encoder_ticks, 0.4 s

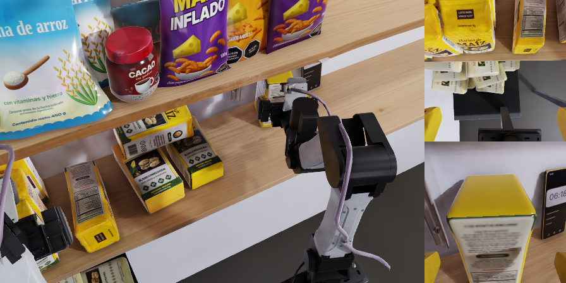R joints -19 98 33 55 1 0, 426 -378 153, 93 -33 -18, -34 -94 -1, 94. L joints 22 64 93 -93 11 19, 190 272 328, 47 -1 -88, 1 -100 2, 94. Camera -175 119 915, 56 -27 -78, -43 -90 0
1834,3167,2421,2674,2060,2050,94,2300,2775,3104,984,2175,2264,94

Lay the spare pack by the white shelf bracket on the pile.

1827,3199,2412,2641,2043,2044,94,2300,2775,3104,984,2175,2264,94
